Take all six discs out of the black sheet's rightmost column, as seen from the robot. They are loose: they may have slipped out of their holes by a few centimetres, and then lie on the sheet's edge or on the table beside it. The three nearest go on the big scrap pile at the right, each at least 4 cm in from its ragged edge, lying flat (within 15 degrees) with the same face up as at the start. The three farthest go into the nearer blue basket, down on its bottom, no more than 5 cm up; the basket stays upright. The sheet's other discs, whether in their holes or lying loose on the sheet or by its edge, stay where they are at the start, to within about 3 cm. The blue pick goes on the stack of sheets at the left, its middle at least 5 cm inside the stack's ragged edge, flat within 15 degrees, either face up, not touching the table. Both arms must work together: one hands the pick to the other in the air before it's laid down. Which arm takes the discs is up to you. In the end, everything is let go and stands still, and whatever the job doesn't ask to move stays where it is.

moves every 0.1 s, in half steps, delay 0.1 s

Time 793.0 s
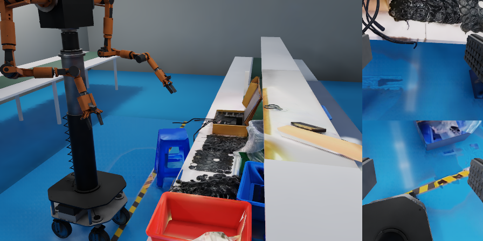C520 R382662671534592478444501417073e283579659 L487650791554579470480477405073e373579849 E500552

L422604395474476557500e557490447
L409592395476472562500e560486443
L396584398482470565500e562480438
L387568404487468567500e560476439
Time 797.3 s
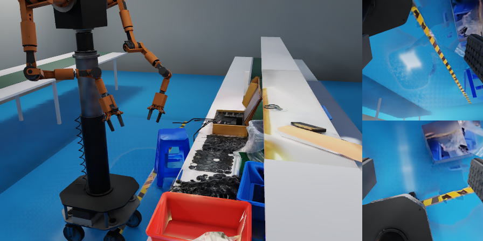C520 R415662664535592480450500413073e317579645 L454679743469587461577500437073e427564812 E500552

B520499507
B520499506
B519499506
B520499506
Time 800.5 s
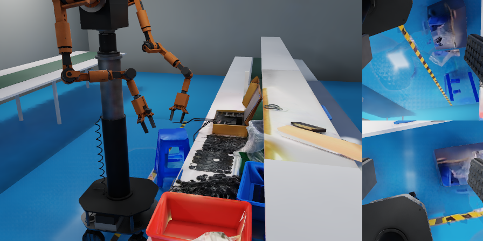C520 R461662658537592484459500409073e366579630 L492679741473587458583500445073e458564807 E500552

B520500507
B520500506
B520500506
B521500506
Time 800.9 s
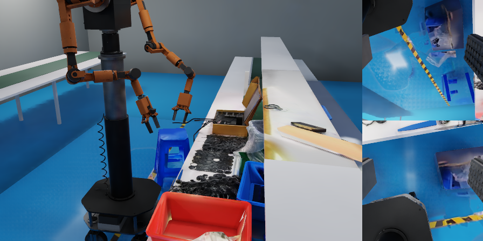C520 R467662658537592485461500408073e372579628 L497679741473587458584500446073e462564807 E500552

B521499506
B521499506
B520499506
B520500506
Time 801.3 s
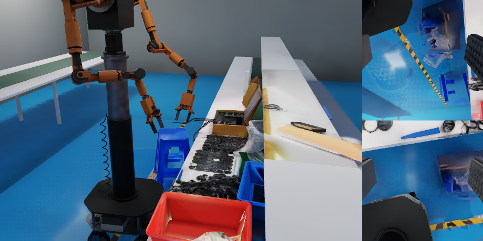C520 R473662658537592485462500408073e378579627 L502679741474587458585500447073e466564806 E500552

B520500506
B520500506
B520500506
B520500507
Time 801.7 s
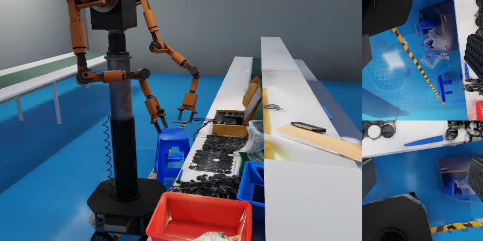C520 R479662658537592485463500407073e385579626 L506679741474587457585500448073e470564806 E500552

B520499507
B520499506
B520499506
B520500506
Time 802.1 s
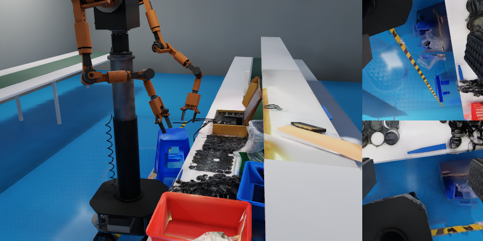C520 R485662658538592486464500407073e391579624 L511679741475587457586500449073e474564806 E500552

B520500506
B520500506
B520500507
B520499506
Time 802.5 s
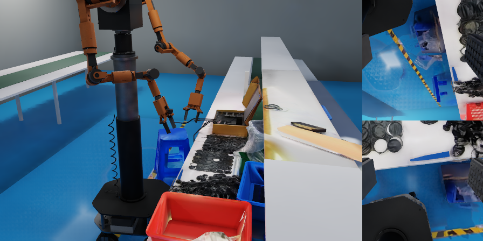C520 R490662658538592486465500406073e397579623 L516679742475587457587500450073e478564806 E500552

B520499506
B520499506
B520500506
B521500506
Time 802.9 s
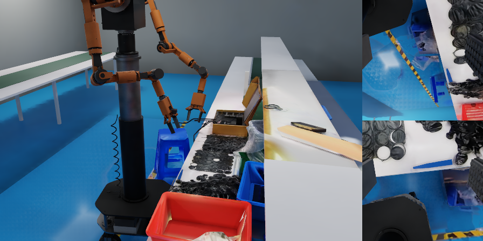C520 R496662658538592487466500406073e403579622 L521679742476587457587500451073e482564805 E500552

B521500507
B521500507
B520499507
B520499506
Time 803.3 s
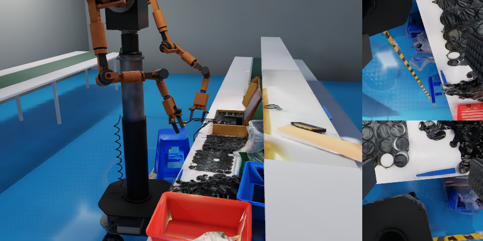C520 R502662658538592487468500405073e410579621 L526679743477587456588500452073e486564805 E500552

B520499506
B520500506
B520500506
B520500506
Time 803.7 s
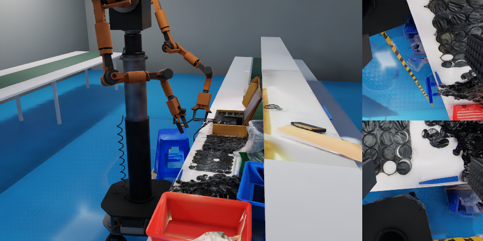C520 R508662658538592488469500405073e416579620 L530679743477587456588500453073e490564805 E500552

B520500506
B520499506
B520499507
B520499506
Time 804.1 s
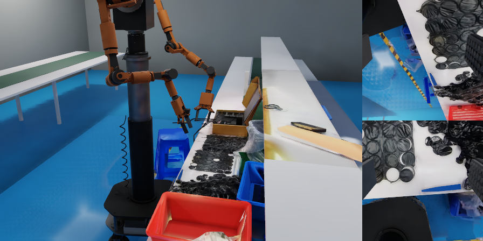C520 R514662658538592488470500405073e422579619 L535679743478587456589500454073e494564805 E500552

B520500506
B520500506
B520500506
B521499506
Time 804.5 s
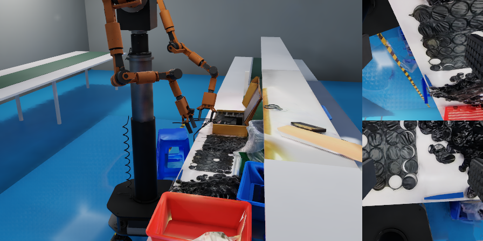C520 R520662659539592489471500404073e429579618 L540679744478587455590500456073e498564805 E500552

B521499507
B521499507
B520500506
B520500506
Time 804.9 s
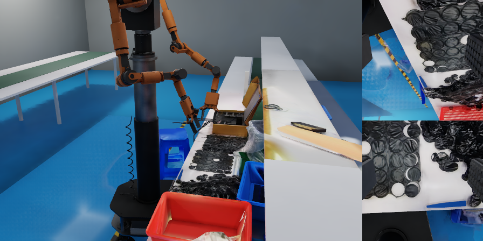C520 R526662659539592489472500404073e435579617 L545679745479587455590500457073e502564806 E500552

B520500506
B520499506
B520499507
B520499507
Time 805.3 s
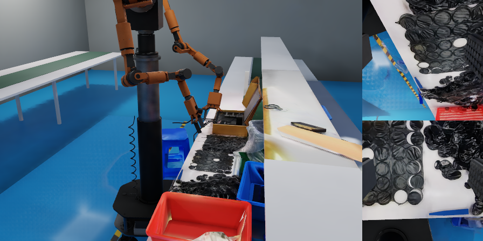C520 R531662659539592490474500404073e441579617 L549679745479587455591500458073e506564806 E500552

B520499506
B520500506
B520500506
B520500506
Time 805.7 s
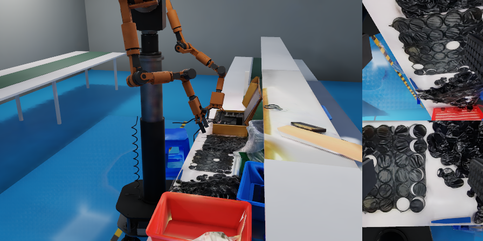C520 R537662660539592490475500403073e448579616 L554679746480587455591500459073e510564806 E500552

B520499506
B520499507
B521499506
B521499506
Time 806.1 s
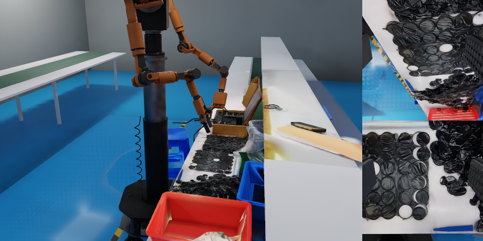C520 R543662660539592491476500403073e454579616 L559679747480587454592500460073e514564806 E500552

B521500506
B515500505
B510500503
B505500502
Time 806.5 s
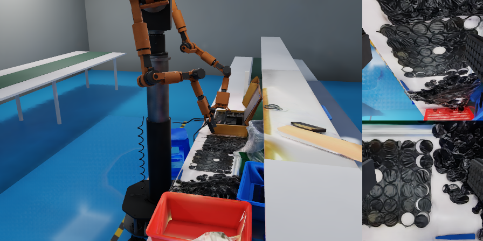C520 R548662661539592491477500403073e459579615 L563679748481587454592500461073e517564806 E500552

hold
hold
hold
hold
R494510500500504502473 L502506498500500500465
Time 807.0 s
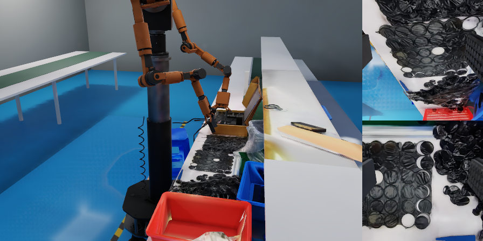C520 R548662661539592491477500403073e460579615 L563679748481587454592500461073e519564806 E500552

R488522502502504506473 L506510496502500500465
R486524502502504506481 L508510494500500500475
R490516504 L508508494500500500495
R490518504502502504500 L510506496500498500505
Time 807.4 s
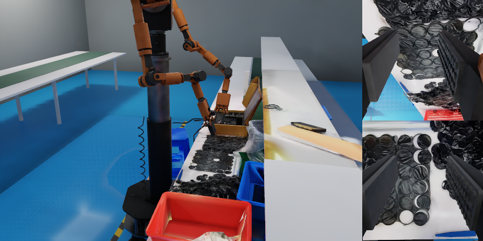C520 R546666661536593491475500403044e460579616 L564682747480587455592500461036e524560804 E500552

R486522504502504504500 L510508494
R486522504502504504500 L510510492e520502498
R490520504502504504500 L506512494e518498498
R490520502502504504500 L508512498
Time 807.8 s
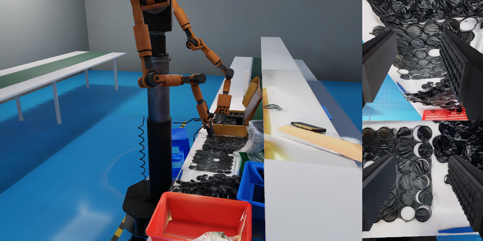C520 R544670661533594491472500404045e460582617 L565683745481587454592500462037e529557802 E500552

R486524504502504506500 L508512494
R484528504502504506500 L508516494
R490520504 L506510496
R490520504502502502500 L506512496
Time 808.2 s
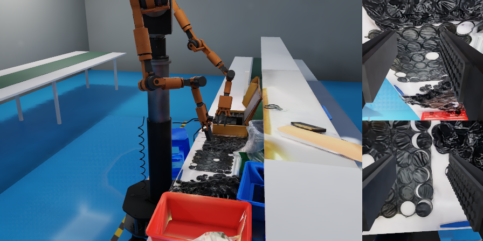C520 R541675662530595491470500405045e459586618 L567686745481587454592499461037e531559801 E500552

R488522504502504504500 L506512494
R486528504502504506500 L508516494
R490520504 L506512496e508512506
R488522502502504504500 L506512496e510514508
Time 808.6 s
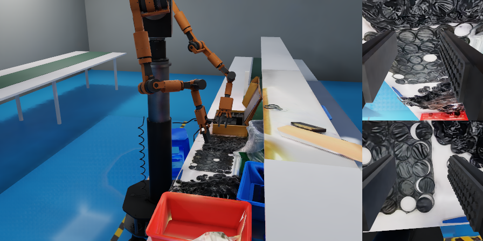C520 R539679663527596492468501405045e459589619 L568688744481587454592499461037e532562800 E500552

R486524504502506506500 L506512496
R484528504502504506500 L506516496
R490520504 L506512496
R490520504502504504500 L504512496
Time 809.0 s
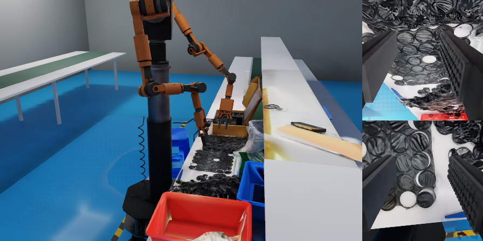C520 R536683663523597492465501406045e458593620 L569690742481587454592500461037e533565801 E500552

R486522504502504504500 L506514496
R486526504502504504500 L508516494
R488522502 L506512494
R490522502502504504500 L506512496
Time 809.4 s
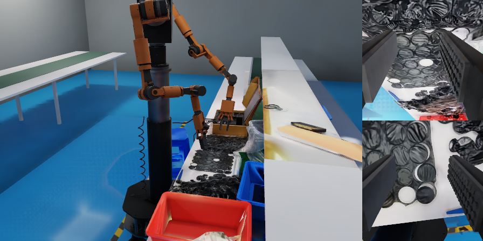C520 R533688664520598493462501407045e458597620 L571692742481587454592499461037e534567800 E500552

R486524504502504506500 L506512496
R486526504502504506500 L508516494
R490520504 L506512496
R488522502502504504500 L506512496
